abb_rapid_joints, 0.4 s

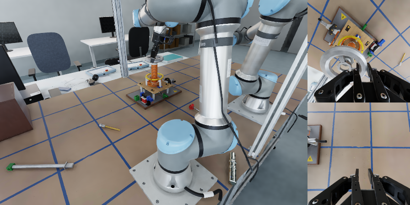R joints 60 -103 133 -135 -82 -30, 440 -426 157, 26 1 -97, 3 -100 0, 29. L joints -116 -104 -85 -74 104 115, 532 40 281, 20 16 -97, -63 77 -1, 24. Camera -235 641 579, 66 -52 -54, -63 -78 -1
T_ROB_R: MoveAbsJ [60.2,-102.5,132.9,-134.8,-81.6,-29.9], vmax, fine, tool0;
T_ROB_R: g_MoveTo 28.9;
T_ROB_L: MoveAbsJ [-116.0,-104.0,-85.3,-73.5,103.9,115.0], vmax, fine, tool0;
T_ROB_L: g_MoveTo 24.3;

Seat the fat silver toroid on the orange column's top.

T_ROB_R: g_MoveTo 28.5;
T_ROB_L: MoveAbsJ [-116.0,-104.5,-86.5,-72.2,103.9,114.9], vmax, fine, tool0;
T_ROB_L: g_MoveTo 0.0;
